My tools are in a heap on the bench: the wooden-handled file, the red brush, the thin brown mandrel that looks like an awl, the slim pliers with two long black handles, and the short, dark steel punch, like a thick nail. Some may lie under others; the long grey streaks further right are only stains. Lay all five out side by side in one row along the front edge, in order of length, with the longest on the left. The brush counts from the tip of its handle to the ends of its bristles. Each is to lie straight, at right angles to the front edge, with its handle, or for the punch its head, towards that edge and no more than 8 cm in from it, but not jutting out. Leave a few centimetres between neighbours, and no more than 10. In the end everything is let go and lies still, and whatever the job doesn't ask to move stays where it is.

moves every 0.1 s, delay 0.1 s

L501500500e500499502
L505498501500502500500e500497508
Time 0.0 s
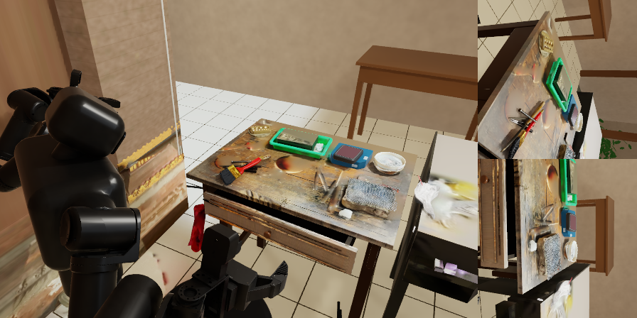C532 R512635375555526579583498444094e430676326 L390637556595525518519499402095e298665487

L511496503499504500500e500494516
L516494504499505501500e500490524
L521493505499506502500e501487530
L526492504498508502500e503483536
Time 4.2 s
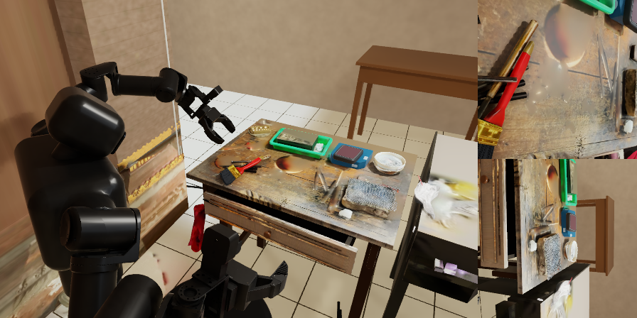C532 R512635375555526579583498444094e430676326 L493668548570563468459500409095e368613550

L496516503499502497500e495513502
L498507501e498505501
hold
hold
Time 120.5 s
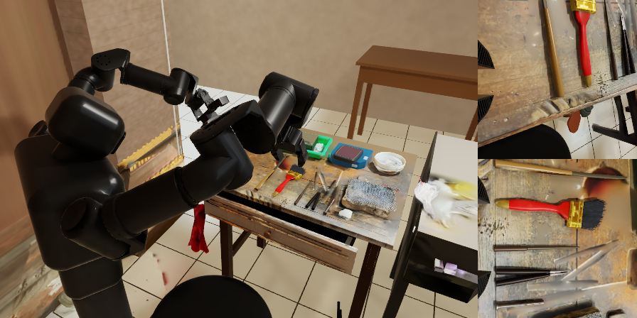C532 R540649481523589539586500450060e492589391 L491671531550574454432500426024e381597543

hold
hold
hold
hold
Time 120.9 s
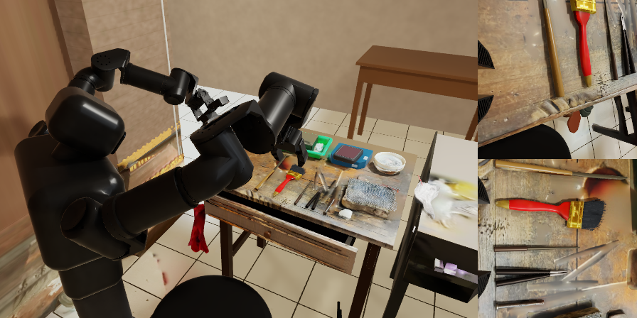C532 R540649481523589539586500450060e492589391 L491671531550574454432500426024e381597543

hold
hold
hold
hold
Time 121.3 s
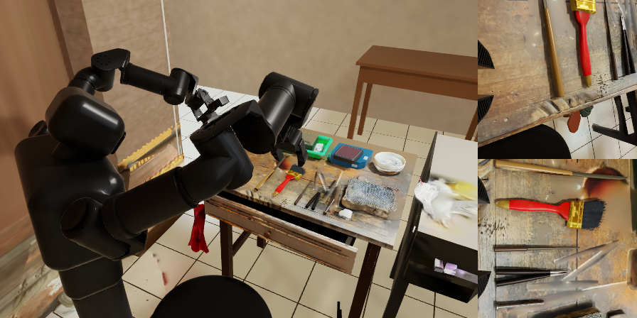C532 R540649481523589539586500450060e492589391 L491671531550574454432500426024e381597543

done
